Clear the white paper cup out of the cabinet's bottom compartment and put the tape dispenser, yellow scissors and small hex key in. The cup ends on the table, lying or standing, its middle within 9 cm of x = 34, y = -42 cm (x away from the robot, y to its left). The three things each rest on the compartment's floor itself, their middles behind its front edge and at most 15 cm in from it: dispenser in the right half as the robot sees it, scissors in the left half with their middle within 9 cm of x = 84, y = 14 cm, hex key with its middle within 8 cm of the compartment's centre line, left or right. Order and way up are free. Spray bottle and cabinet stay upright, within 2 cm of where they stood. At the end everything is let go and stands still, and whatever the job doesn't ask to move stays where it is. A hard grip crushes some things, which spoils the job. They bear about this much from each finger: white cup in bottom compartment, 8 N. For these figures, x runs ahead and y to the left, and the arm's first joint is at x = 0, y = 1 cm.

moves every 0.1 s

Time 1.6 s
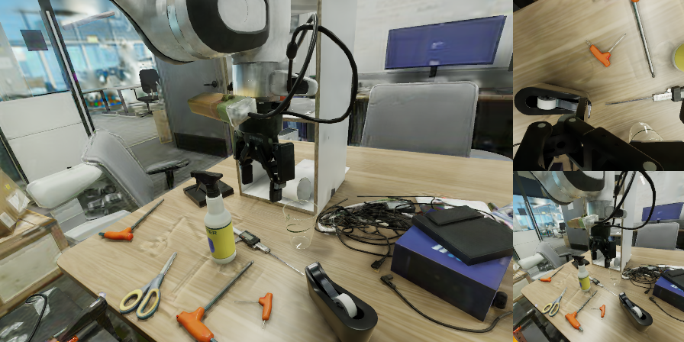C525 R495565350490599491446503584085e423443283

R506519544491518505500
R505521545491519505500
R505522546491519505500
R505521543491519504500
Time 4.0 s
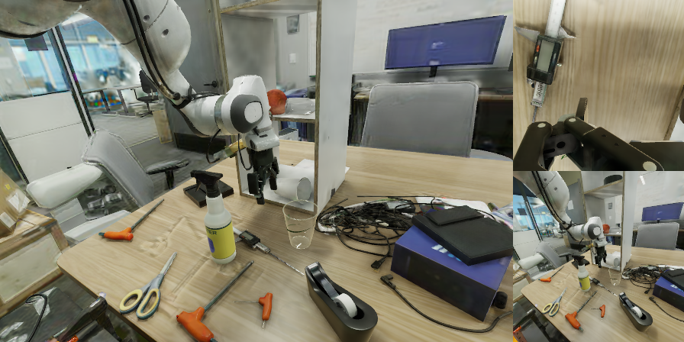C525 R500606415510599496549499587085e435478334

R523501545513513476500
R526497543513511477500
R527494539513509478500
R524494532510507483500
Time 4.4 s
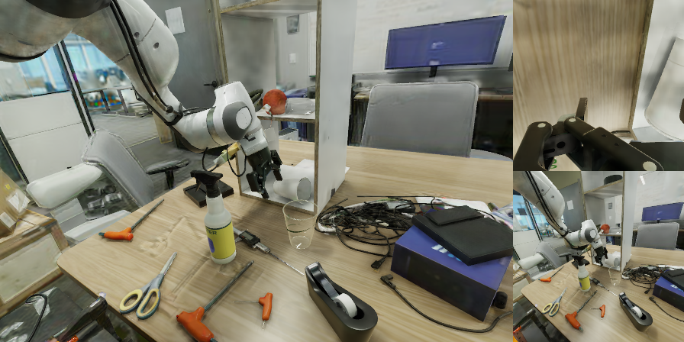C525 R506605426531595506555477580085e428483339

R523493527509506485500
R521493523508504487500
R520492521507504488500
R517493518506503490500
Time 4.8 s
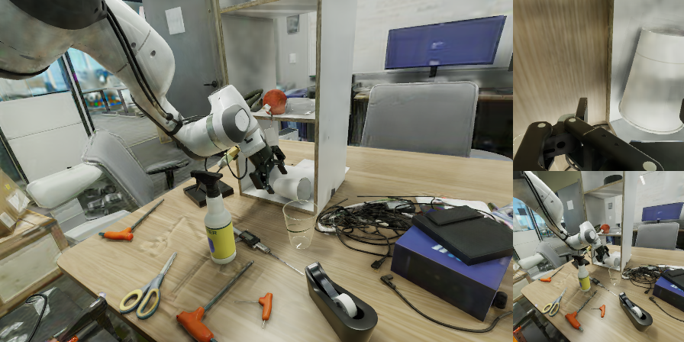C525 R510603431541591511555466576085e425487342

R513495516504502492500
R511495514504502493500
R511495513504502494500
R511495513504501494500
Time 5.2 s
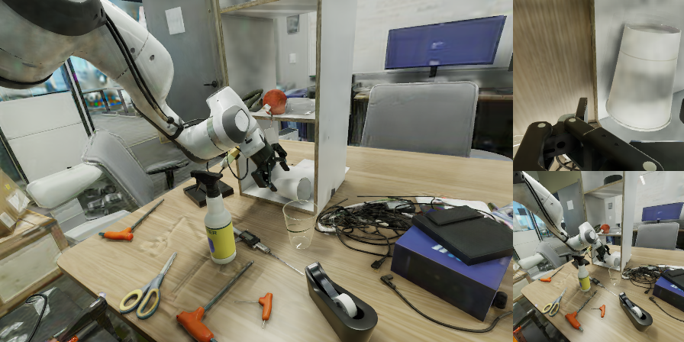C525 R513602434547587513554460574085e423489344

R511495512504501493500
R510495512503501494500
R508497510503501495500
R505498508502501496500
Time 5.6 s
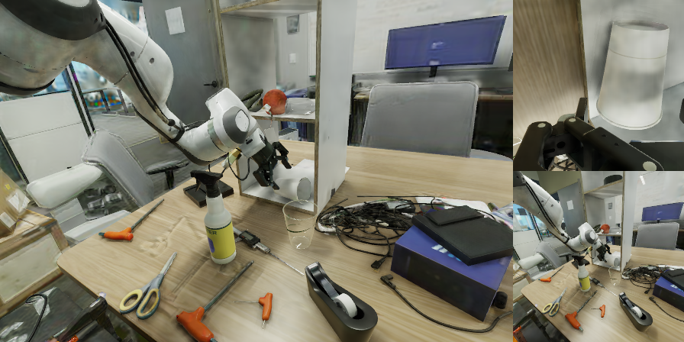C525 R515601436550585515553456572085e422491345

R504498507502500497500
R504498506
R504497505
R504497505
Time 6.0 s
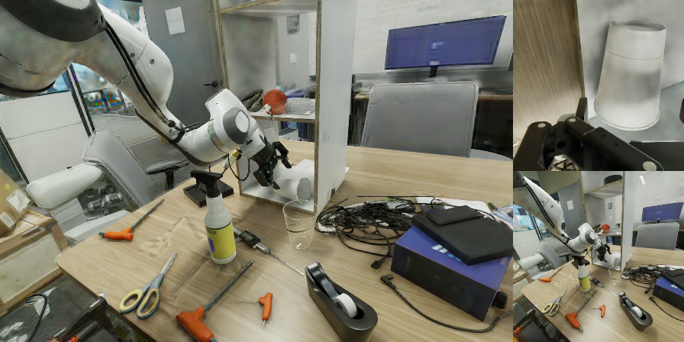C525 R515601436551585516553455572085e422492345

R503498504
R501499503
hold
hold
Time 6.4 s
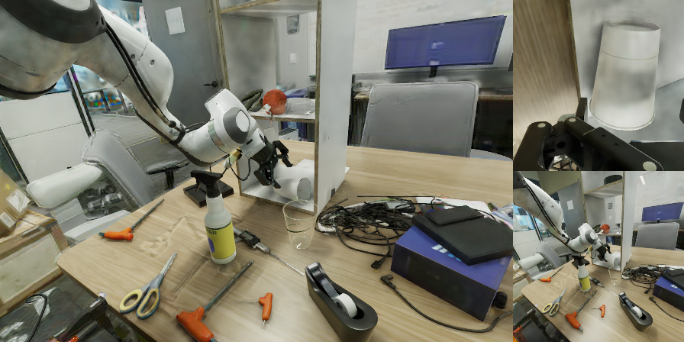C525 R516601437552584516552454572085e421492345

hold
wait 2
R503510504500503498500
R506521510500505497500
R508530513499505496500
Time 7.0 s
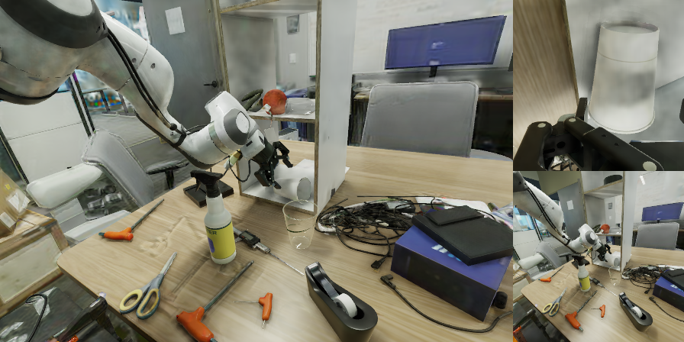C525 R517602438553583516553452570085e421494346

R509534514498504497500
R510532513497503498500
R509524511497503499500
R510518509498503500500
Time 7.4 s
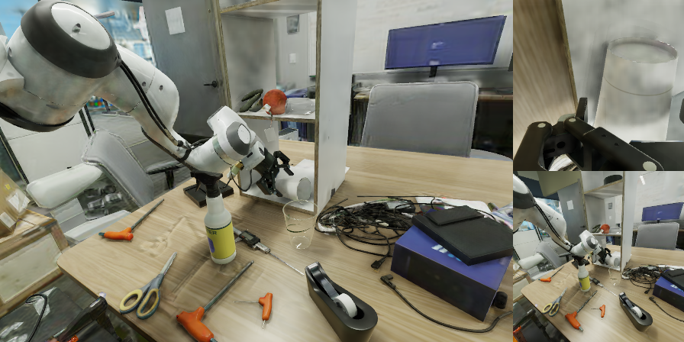C525 R518612442557581514552451570085e422505349

R509513507498502501500
R509511506498502502500
R507510504498502502500
R506510504499503503500
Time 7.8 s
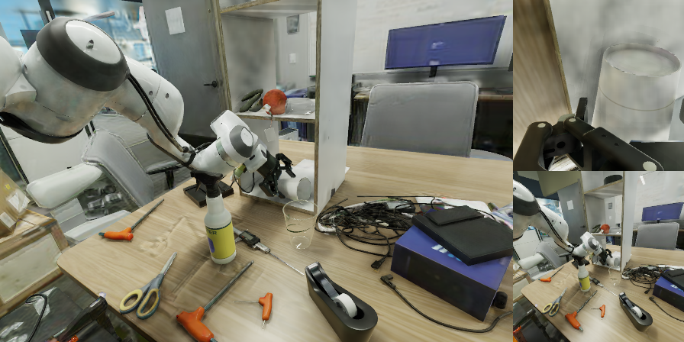C525 R520614444558580513552451570085e424510350

R504511503499503503500
R504512503499503503500
R503510502499502503500
R502508501499502503500
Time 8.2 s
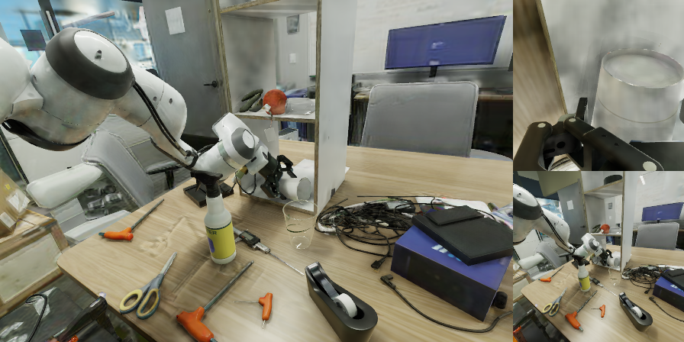C525 R521616445558580512552451570085e425513350

R501506500499502504500
R500504499499502504500
R500503499499503504500
R499503498499503504500
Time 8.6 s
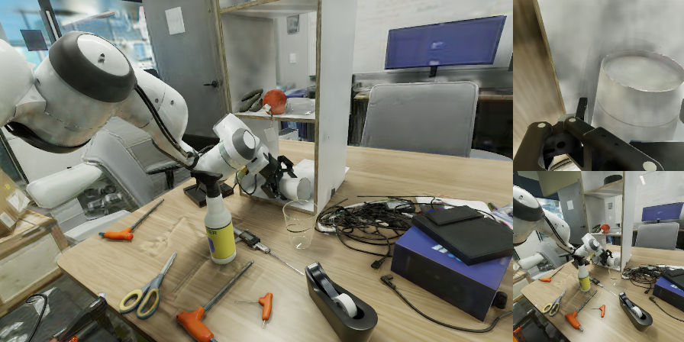C525 R522617445558581511553452570085e426514350

R499503499499502504500
R499502499
hold
hold
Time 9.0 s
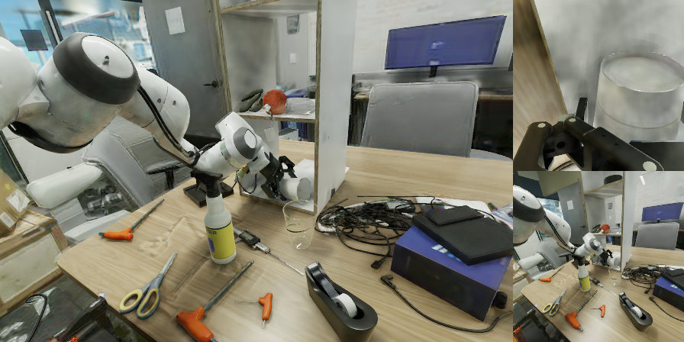C525 R522618445556582510555454569085e427515350

hold
hold
hold
hold
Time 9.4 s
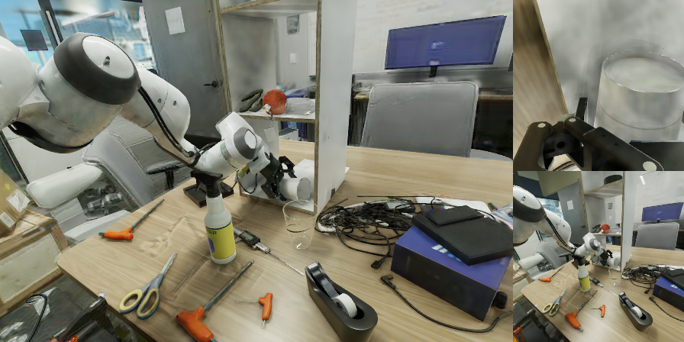C525 R522618445556582510555454570085e427515350

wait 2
R499499500500500499492
R499499500500500499492
R500499500500500499494
hold
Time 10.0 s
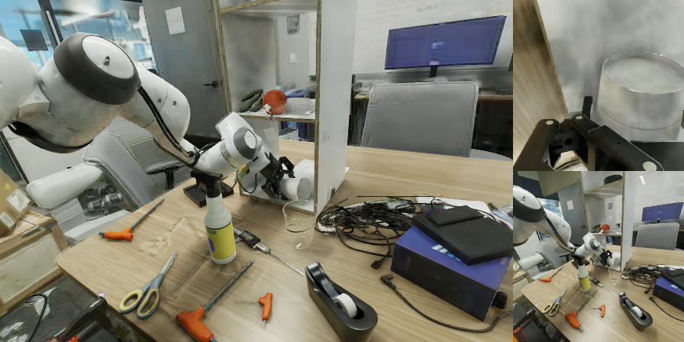C525 R521618445556582510555454570077e427515350

hold
hold
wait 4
R504500496499501499500
R506501493498502498500
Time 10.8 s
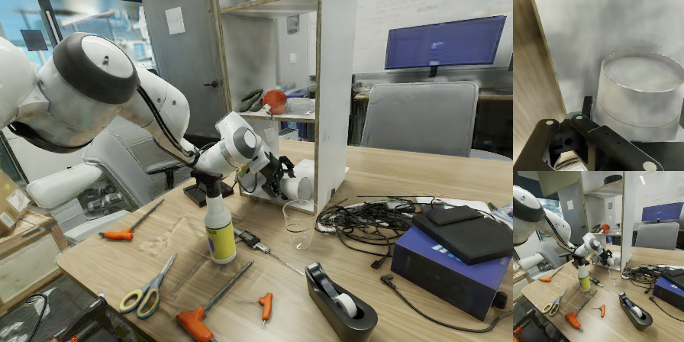C525 R522617445556582510555454570077e427515350

R506501493498502497500
R506501493498502497500
R506501494498503496500
R506501494498503496500
